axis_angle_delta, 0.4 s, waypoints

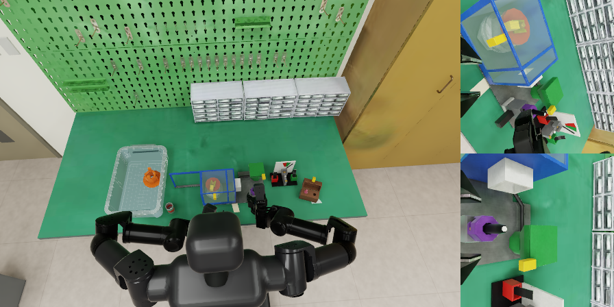R 429 -200 135, 77 0 -64, 0 -100 0, 57. L 322 -7 216, 71 -41 -57, -50 -86 0, 30. Camera -109 -39 1425, 53 -3 -85, -8 -100 -1

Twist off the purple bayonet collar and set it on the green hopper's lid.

right position: 3.4 0.0 -3.0; rotation: 0.32 -0.94 -0.13 0.1; gripper: 5.8
left position: 0.0 0.0 0.0; rotation: -0.33 0.79 0.52 0.1; gripper: 2.9
